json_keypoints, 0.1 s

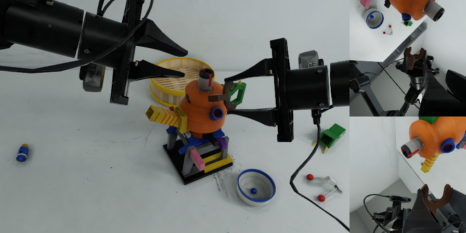R 333 -82 272, 39 82 -42, -60 -12 -79, 46. L 327 15 333, 21 -89 -40, 71 -14 69, 27. Camera 14 19 515, 74 -1 -67, 0 -100 1
{"right": {"points": [285.8, -179.9, 323.1, 352.6, -77.9, 298.3, 313.1, -85.8, 246.4]}, "left": {"points": [301.9, 122.5, 380.7, 344.0, 12.1, 349.3, 311.0, 18.6, 316.9]}}

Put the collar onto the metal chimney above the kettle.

{"right": {"points": [292.6, -178.0, 326.8, 365.0, -81.2, 304.1, 327.6, -77.7, 264.8]}, "left": {"points": [301.8, 122.5, 380.7, 343.6, 12.2, 349.0, 311.3, 18.6, 317.2]}}
